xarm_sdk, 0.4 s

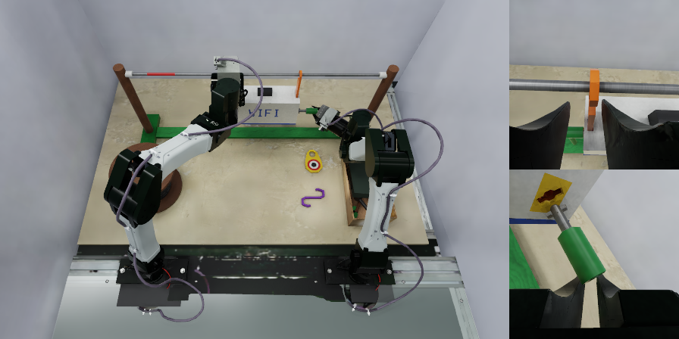R 542 -199 92, 64 77 1, 60 -51 61, 12. L 504 83 249, 99 1 -15, 1 -100 0, 39. Camera -171 11 957, 48 -1 -88, 0 -100 1
right.set_servo_cartesian([541.7, -199.4, 92.3, 89.5, -52.1, 140.3])
right.set_gripper_position(112)
left.set_servo_cartesian([504.0, 82.6, 249.2, 178.8, -81.3, 1.9])
left.set_gripper_position(374)

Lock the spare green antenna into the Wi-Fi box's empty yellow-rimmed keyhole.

right.set_gripper_position(0)
left.set_servo_cartesian([504.0, 81.5, 249.7, 178.5, -81.4, 2.2])
left.set_gripper_position(0)
